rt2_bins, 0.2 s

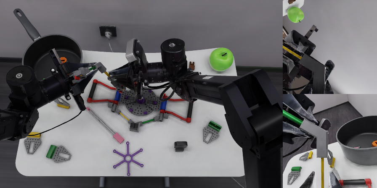R 389 55 164, -1 99 -16, 94 -5 -33, 17. L 387 103 213, 59 -80 -14, 73 45 52, 12. Camera 19 -13 841, 42 -2 -91, 0 -100 2

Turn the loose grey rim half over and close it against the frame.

0 127 127 128 128 129 129 213 128 128 128 128 128 128 255
